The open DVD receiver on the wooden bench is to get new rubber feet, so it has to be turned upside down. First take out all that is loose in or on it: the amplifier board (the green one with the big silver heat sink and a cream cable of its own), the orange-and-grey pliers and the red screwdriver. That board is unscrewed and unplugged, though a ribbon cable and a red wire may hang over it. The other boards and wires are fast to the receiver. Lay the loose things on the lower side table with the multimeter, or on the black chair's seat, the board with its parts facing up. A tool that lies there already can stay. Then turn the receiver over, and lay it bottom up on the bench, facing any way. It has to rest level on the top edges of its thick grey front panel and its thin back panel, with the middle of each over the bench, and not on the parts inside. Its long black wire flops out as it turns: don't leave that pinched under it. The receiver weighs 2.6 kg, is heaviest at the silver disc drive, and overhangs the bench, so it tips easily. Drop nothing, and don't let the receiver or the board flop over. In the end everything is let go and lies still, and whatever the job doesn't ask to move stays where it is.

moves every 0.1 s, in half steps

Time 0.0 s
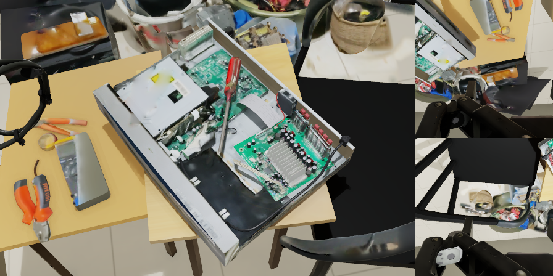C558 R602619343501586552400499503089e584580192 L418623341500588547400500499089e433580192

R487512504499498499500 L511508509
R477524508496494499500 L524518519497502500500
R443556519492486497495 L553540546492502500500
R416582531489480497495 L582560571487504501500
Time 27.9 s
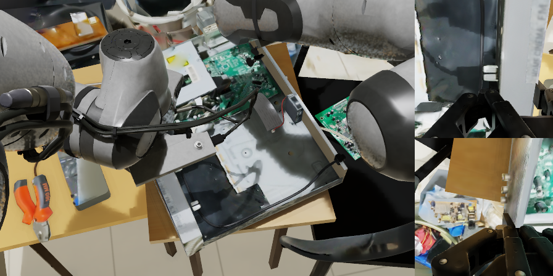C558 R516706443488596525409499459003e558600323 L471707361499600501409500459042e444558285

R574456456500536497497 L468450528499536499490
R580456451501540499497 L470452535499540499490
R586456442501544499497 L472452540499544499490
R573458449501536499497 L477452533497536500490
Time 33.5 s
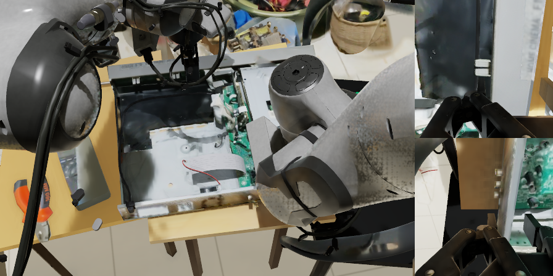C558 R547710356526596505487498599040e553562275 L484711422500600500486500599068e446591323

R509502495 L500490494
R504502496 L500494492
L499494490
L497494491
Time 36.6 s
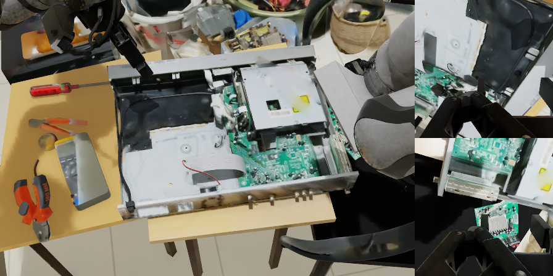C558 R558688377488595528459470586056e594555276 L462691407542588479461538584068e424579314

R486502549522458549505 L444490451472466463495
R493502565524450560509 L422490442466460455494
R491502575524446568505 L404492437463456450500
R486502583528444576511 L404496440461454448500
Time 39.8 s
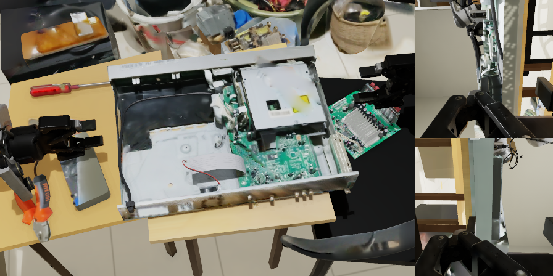C558 R565705405400506492494400502082e649651302 L439714387599500516500600503061e382612314

L500506500
L500506500
Re496474513 L500506500
Re491448525 L500506500
Re484422541 L500504500
R503496503e475402552 L500504500
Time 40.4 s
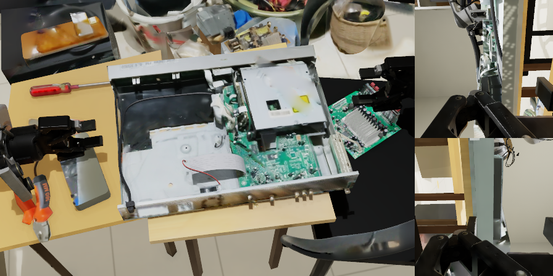C558 R565706405400503494497400504082e648647305 L438714387599500516499600503061e382612314

R503492503506496494500e466392557
R504488501504494493500e456392559
R504490499503496494500e451402556
R506496497e455428543
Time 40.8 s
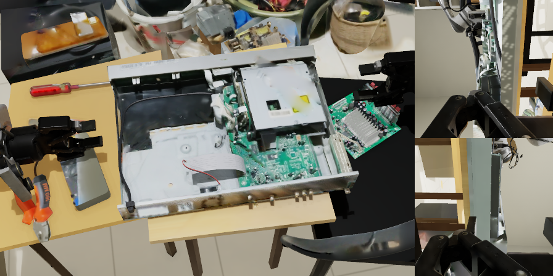C558 R565704406401507492493400501082e643634312 L438714386599500516499600503061e382612314

R503504494
R502510493
R502512493497502508500
R499512496497504511500
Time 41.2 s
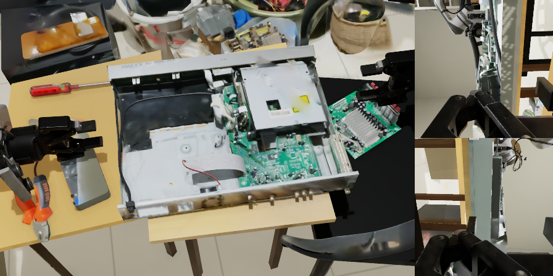C558 R566704406401510491490400500082e639627315 L438714386599501515499600503061e382612314

R496506499498504510500
R493500504498502507500
R494496506
R498492507
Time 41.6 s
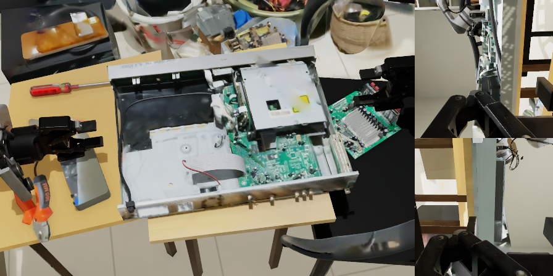C558 R565706405401506492494400502082e640629315 L439714386599501515499600503061e382612314

R500492508
R501492507
R501496504
hold
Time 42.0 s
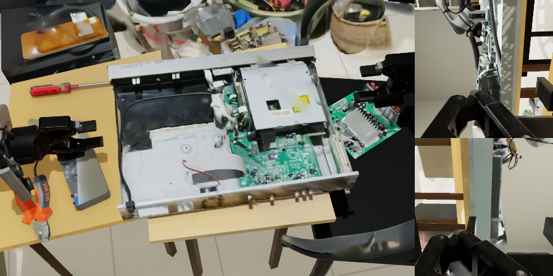C558 R566704406400506492494400501082e639629315 L439714386599501515499600503061e382612314

hold
hold
hold
hold
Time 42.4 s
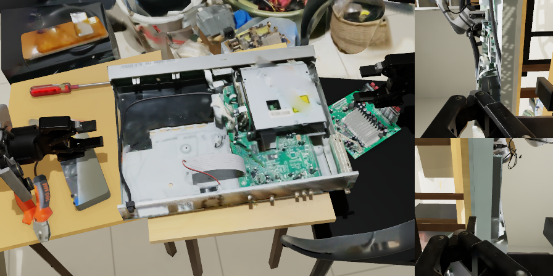C558 R565705406400505492495400501082e639629315 L439714386599501515499600503061e382612314

hold
hold
hold
hold
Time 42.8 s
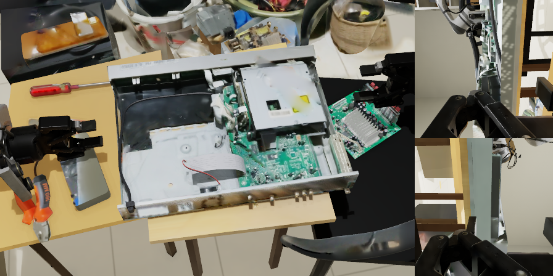C558 R566705406400505492495400502082e639630315 L438714386599501515499600503061e382612314

R501502496
R496508496 L507502504
R489514497501496501500 L514502506
R476528498501494504500 L532504513496500499500
R462542501501490507500 L546506522
R449550505501490507500 L556504527494500497500
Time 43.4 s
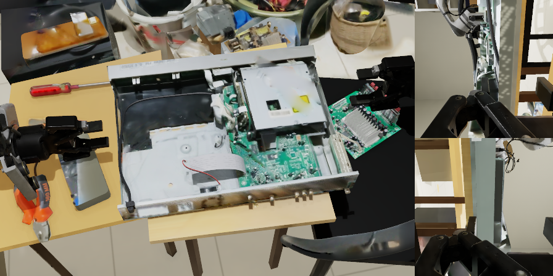C558 R563707405401503490497400502082e638633316 L442715387599501513498600501061e384613316

R439554509504488507500 L560502531
R438542507504492504500 L552498528
R441530505504494501500 L542496523499494496500
R446516502e467498523 L527494519500494497500
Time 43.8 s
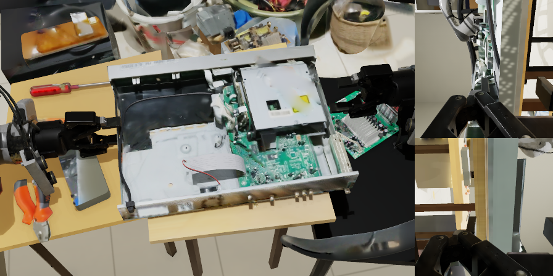C558 R554712404401499486501400503082e633640320 L450716389599501512499600500061e387614318

R450508500506498497500e473484521 L517492514500494497500
R453504503506502497500 L508492511500494497500
R456506503507502496500 L504492510500494497500
R465508504507504496500 L504492510500494497500
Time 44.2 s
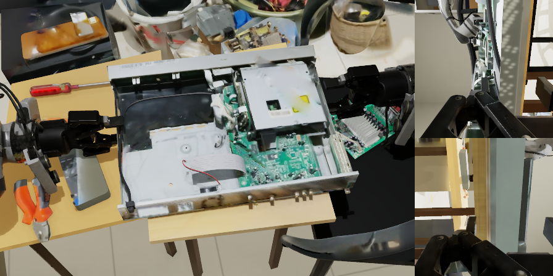C558 R548712404401498484502400503082e631640321 L452716390599501512499600500061e387614319

R472506502507504496500 L504492510500494497500
R480504502506504494500 L504492510500494497500
R486504503506504494500 L504494507500494497500
R490504504506504494500 L503496503
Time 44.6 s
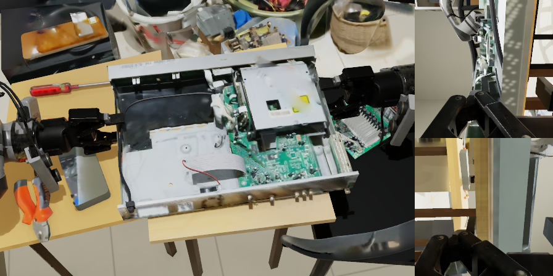C558 R546713404401498483501400503082e630640322 L452716391599501514499600500061e387614319

R490502504506504494500
R490502504506504494460 L500496497500498500460
R490502504506504494460 L499496496500498500460
R492502500504504496460 L497496497500500500460
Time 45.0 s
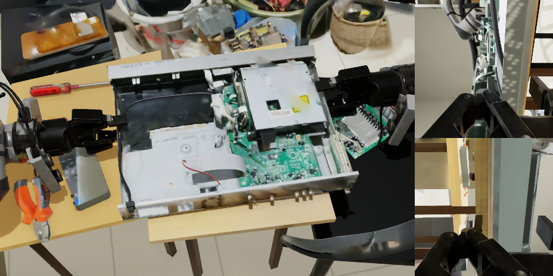C558 R545713405401499485501400502063e630639322 L452716391599500515500600499042e387614318

R494504497504502496460 L497496497500500500460
R499502496503500497460e493480507 L499496499500500500464
R501504496500500497460 L500500497501500501473
R501504496500498497460 L500500497501502501473
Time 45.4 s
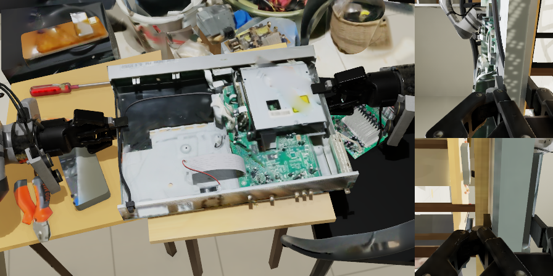C558 R545712405401499487501400501050e629637323 L452715391599500515501600499028e386614318

R501504496500498497460 L500500497501502501473
R501504496
R501504496
R501504496
R501504496
R501504496
R501504496
R501504496
R501504496
R501504496
R501504496
R501504496
R501504496
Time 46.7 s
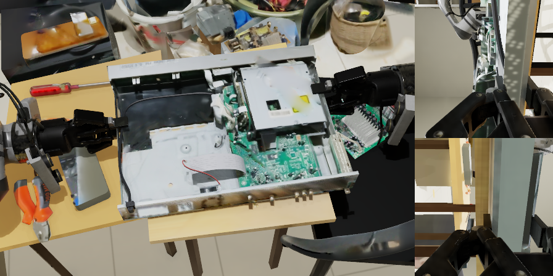C558 R545712405401500486500400501050e629636323 L452715391599500515500600500028e387614318

R501504496
R501504496
R501504496
R501504496
R501498496 L500492497
R501490496 L500486497
R501468496 L500464497496500499490
R501448496497498500490 L500442497
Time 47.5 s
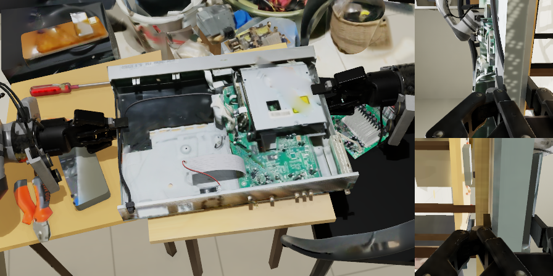C558 R545713404401501486499400501050e629635323 L452715391599501514499600500028e387613318

R501424499482498498490 L500418500479498495490
R501400507465500498490 L500394503463498491490
R500384514452502496490 L500382506451498486490
R501374518445504498490 L498378510444496485490
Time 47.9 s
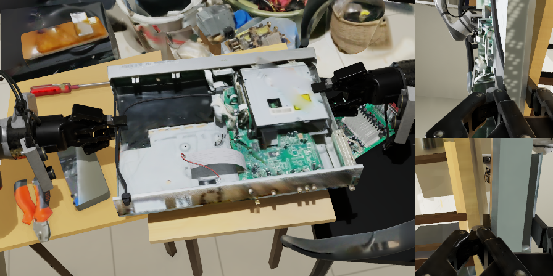C558 R545709403401503483494401515051e629630323 L452710389599504512497599485028e388606317

R501374518442506497490 L498378513442494483490
R501376518441506499490 L498380516442492480490
R500382517441506499490 L498384516442492480490
R500386517439506500490 L495388515444492479490
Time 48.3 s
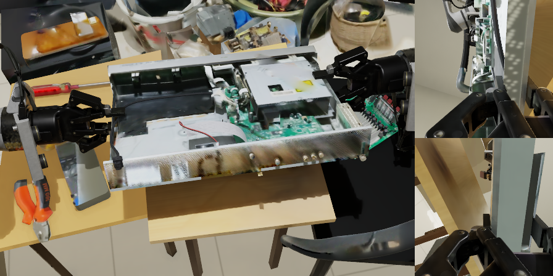C558 R545701403401505484489409541051e629623322 L453703388599506512499591458027e391599315

R500390517439506500490 L495392515442492478490
R498394518438504502490 L495394515442492478490
R497398520438504502490 L495398515444492476490
R497402520438506502490 L493402515444492476490
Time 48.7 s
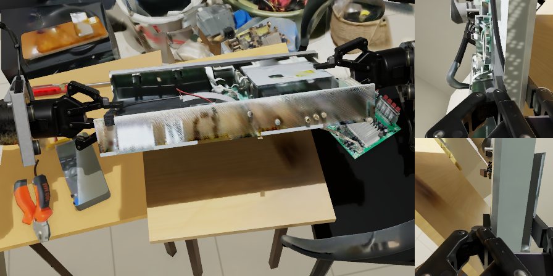C558 R545696403401505484486425564051e628618322 L453697388599507512503575434027e393594313

R497408520438506502490 L493408515444492476490
R497412517435506502490 L493412515442492478490
R497416514435504502490 L493418515442492478490
R496420513435504502490 L493424515442490478490
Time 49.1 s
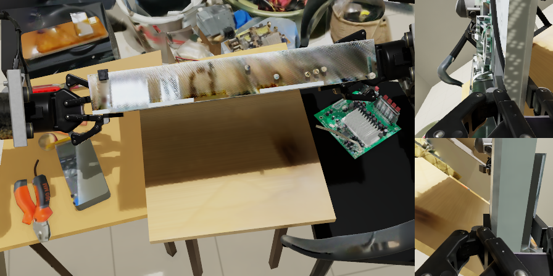C558 R545692404401506484483445582051e626614322 L453692388599506511506554416028e395590312

R496422513435504504490 L493428515441490479490
R496426510435504504490 L490432515441490479490
R496428510435506504490 L490436515441490479490
R497428508433506506490 L490438515441490479490
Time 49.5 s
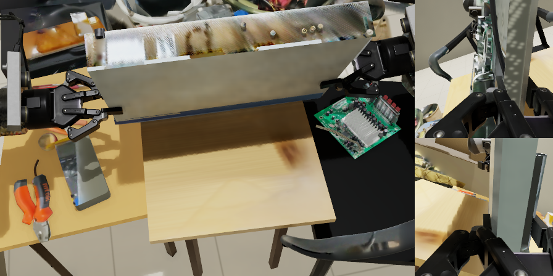C558 R545691404402507484483468593051e625612322 L453689388599506511509531405028e396588311

R497428508433506506490 L490440515441490479490
R497426508435506507490 L490442515441490479490
R496422510435506507490 L490444515442490480490
R494418511436508509490 L488444517444490479490
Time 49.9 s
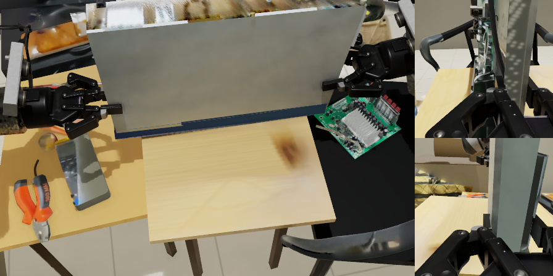C558 R546691403402509483482500598051e623610322 L454687387599506511511499401028e398586310

R496414513435508510490 L488442517444490479490
R496414513435510510490e512482486 L490444515442490480490
R497420514435510510490e514484486 L491446514442490480490
R497422514435510510490 L493450513442490480490
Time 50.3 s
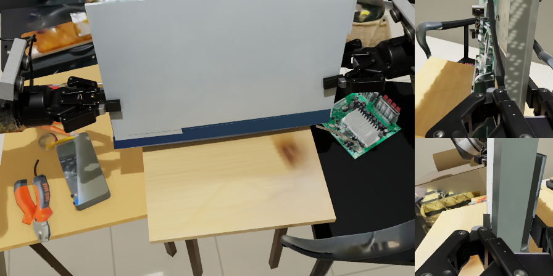C558 R546690402402509482485529595050e622608322 L454685387599505511512471405028e399585310

R498424513435512510490 L493452513442490480490
R498426513436512509490 L494452511441490482490
R498426513436512509490 L494454511441490482490
R498426513436512509490e517486483 L494452511442490480490
